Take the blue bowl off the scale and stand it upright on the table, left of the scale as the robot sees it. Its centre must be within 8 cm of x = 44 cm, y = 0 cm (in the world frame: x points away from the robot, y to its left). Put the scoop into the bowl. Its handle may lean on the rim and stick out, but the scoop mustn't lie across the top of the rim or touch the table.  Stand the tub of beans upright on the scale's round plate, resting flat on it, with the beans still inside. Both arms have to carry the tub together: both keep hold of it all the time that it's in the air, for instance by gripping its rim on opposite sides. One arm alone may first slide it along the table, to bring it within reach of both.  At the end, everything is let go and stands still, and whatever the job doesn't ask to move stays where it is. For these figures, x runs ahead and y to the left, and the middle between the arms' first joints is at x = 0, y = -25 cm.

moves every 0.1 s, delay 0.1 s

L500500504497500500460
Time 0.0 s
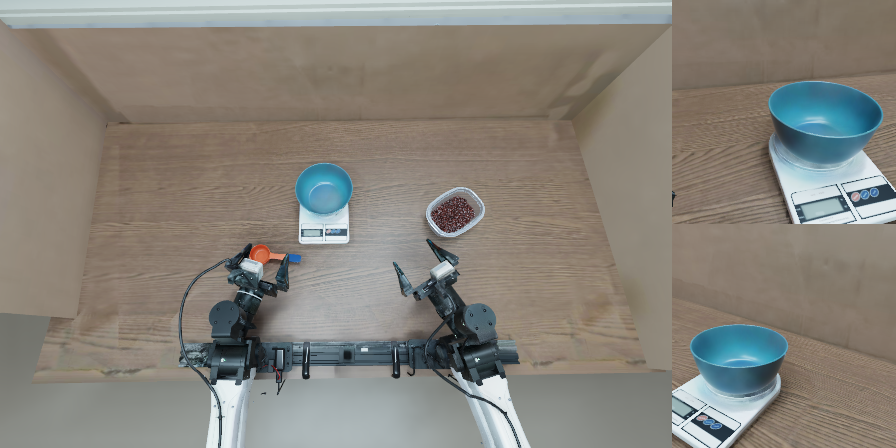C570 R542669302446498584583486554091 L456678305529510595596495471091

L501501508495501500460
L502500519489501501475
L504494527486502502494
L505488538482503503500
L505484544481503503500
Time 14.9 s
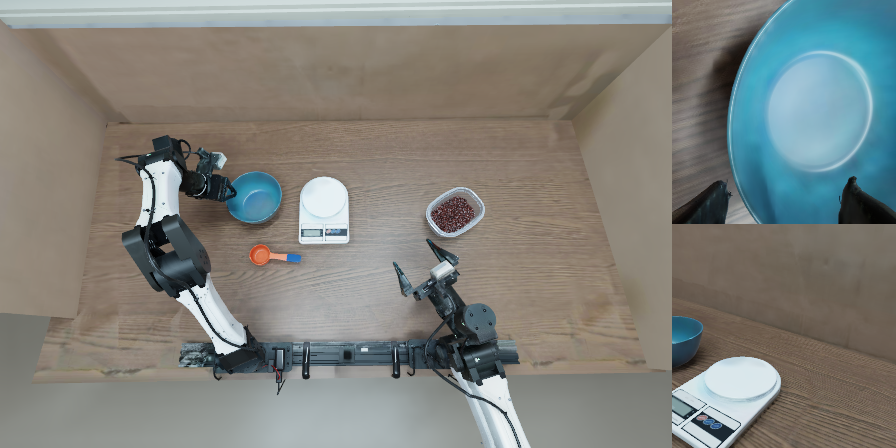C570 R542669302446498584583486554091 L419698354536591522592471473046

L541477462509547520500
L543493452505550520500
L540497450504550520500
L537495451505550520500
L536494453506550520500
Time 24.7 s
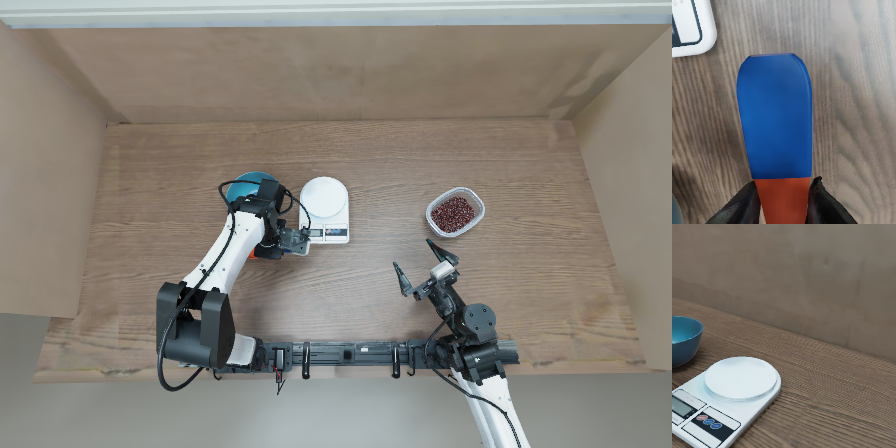C570 R542669302446498584583486554091 L457701314500600501492501400018

L488475539507465486490
L487478545506460483490
L486487552505457481490
L485497556503455480490
L483505561503454479490
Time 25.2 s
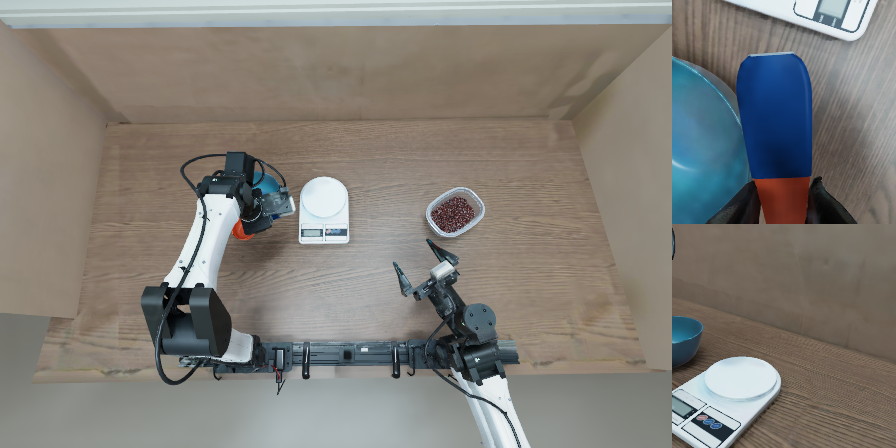C570 R542669302446498584583486554091 L450688332512598518537513408018

L482508565504454479490
L481515563504455479490
L481521560503457479490
L485535544500465482490
L489546530499473485490
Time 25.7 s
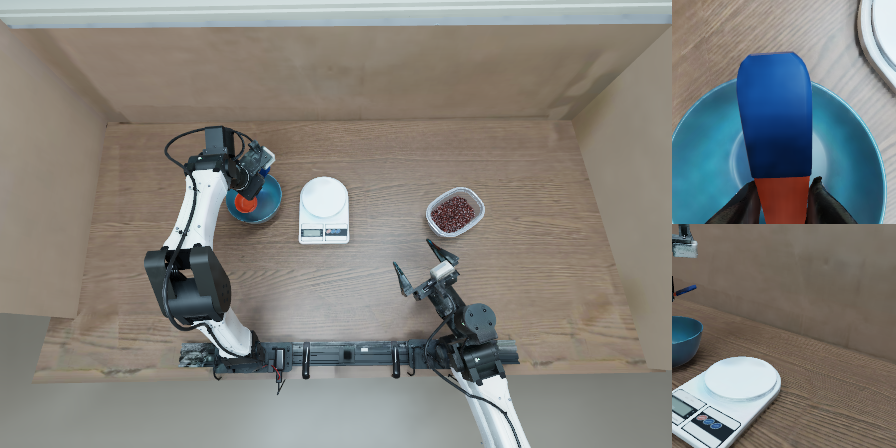C570 R542669302446498584583486554091 L442689359517590539581510442018

L494551513496483489490
L497557499493490492490
L498561491491494494490
L499561489492496495490
L499553489492497496490
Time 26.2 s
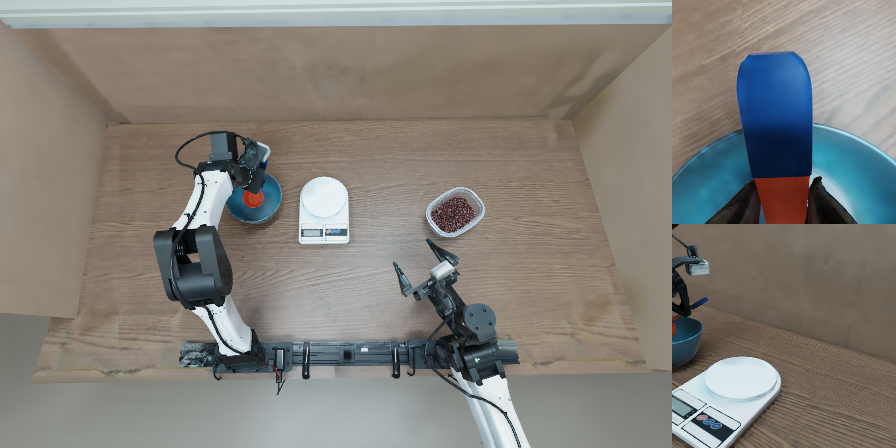C570 R542669302446498584583486554091 L440701367517587546590505457018

L499547488492498497490
L499539489493499497490
L498535489494499497490
L498531488494499497490
L499529488493499497490
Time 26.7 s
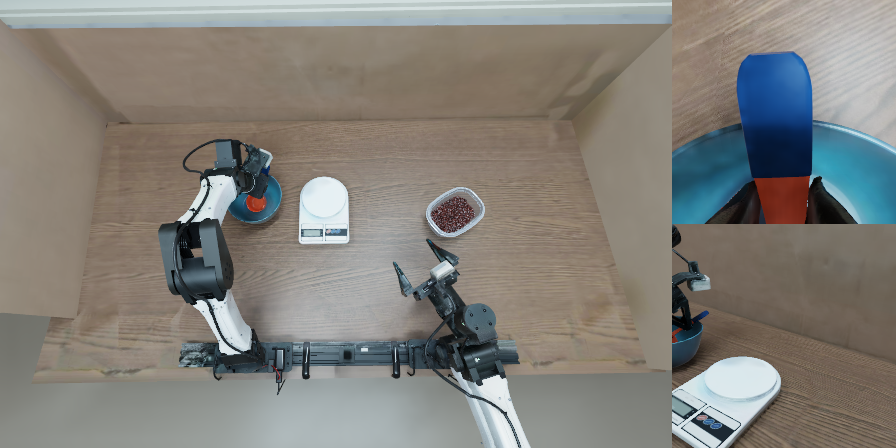C570 R542669302446498584583486554091 L440708367517587546591504458018

L499528488493499497490
L498527489494499497490
L498527489494499497490
L498527489494499497490
L498527489494499497490
L498527489493499497490
L499523490494499498490
L499518491495499499490
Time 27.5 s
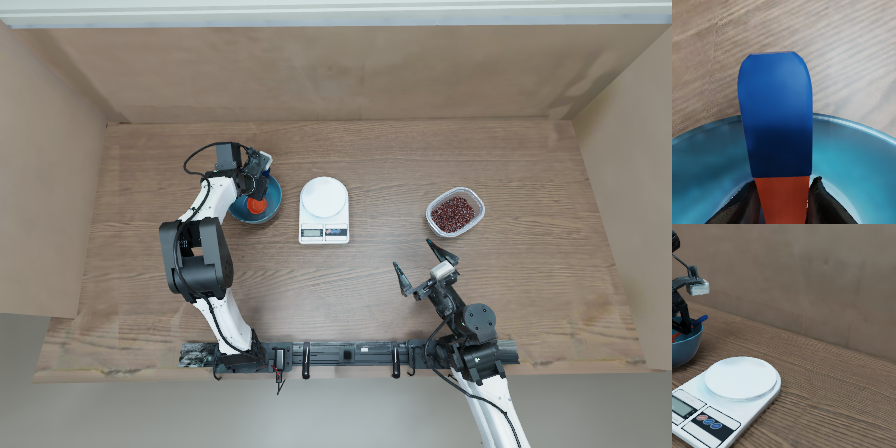C570 R542669302446498584583486554091 L440710366519587545591502458018

L499519491495499499490
L499519491495499499490
L499519490494499499490
L499519491494499499490
L499519491495499499490
L499518491495499499490
L499519491495499499490
L499519491494499499490
L499519490494499499490
L499518491495499499490
L499518491495499499490
L499519490494499499490
L499518490494499499490
L499518491495499499490
L499518491495499499490
L499509495494499499528
L500500500494499499528
L499498503496499500521
L498491511
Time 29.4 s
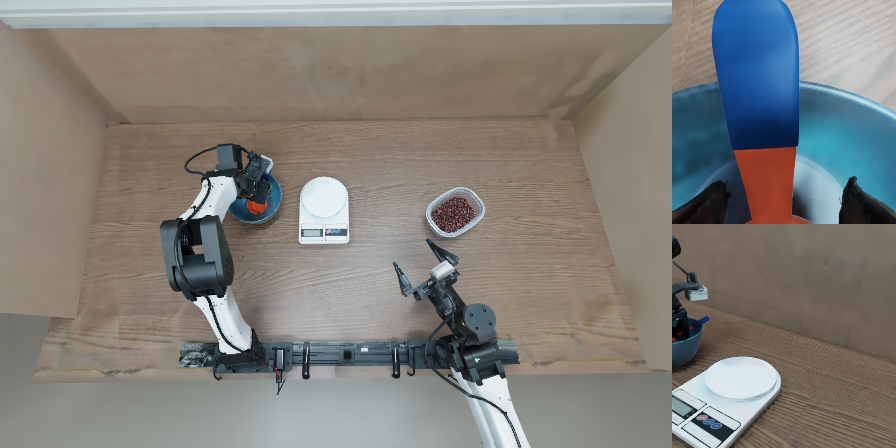C570 R542669302446498584583486554091 L441712364520590539591498458045

R504501503498500499460 L498484509
R507502505496500499460 L499479506
R515504511492499497475 L499457508
R519501514490496496493 L498436509504499501500
R525500519486494494500 L515425504507496500500
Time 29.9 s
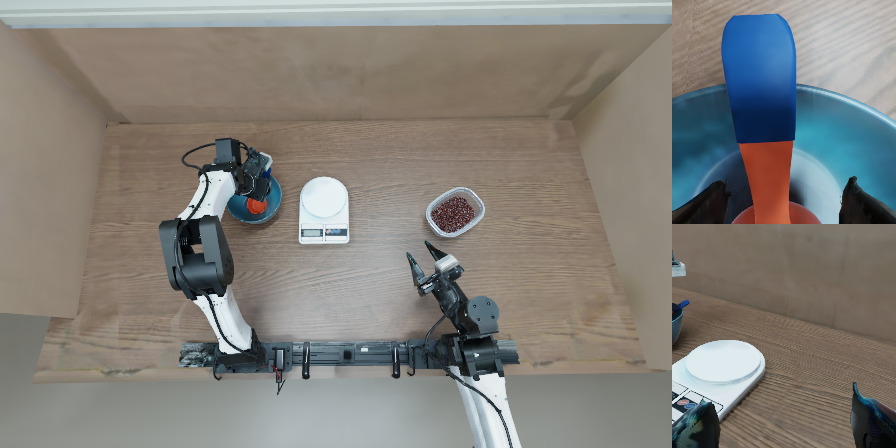C570 R548673306452507587587489549048 L441708363520592534591495458045

R526501520484490493500 L531421498509493500500
R528501522484488492500 L553439484508488500500
R529500524485487491500 L571460477507486499500
R531497527487487489500 L576483466502482498500
R535496531489488488500 L572496461499479497500
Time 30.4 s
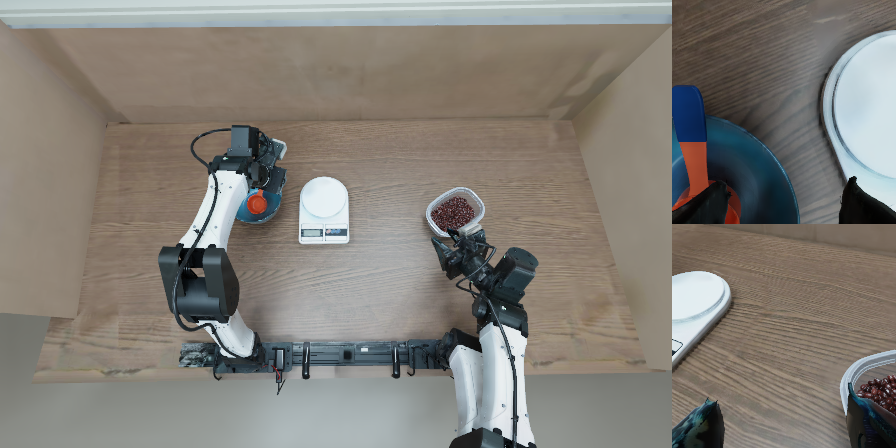C570 R565680316452541578586505551046 L459688358520589541593496465045

R540497533490490486500 L567497462499476497500
R543499535490491486500 L566493463501475497500
R546502536488493485500 L566490465503474497500
R549506536486495484500 L565490465503474497500
R552509535485496484500 L564491465503474497500
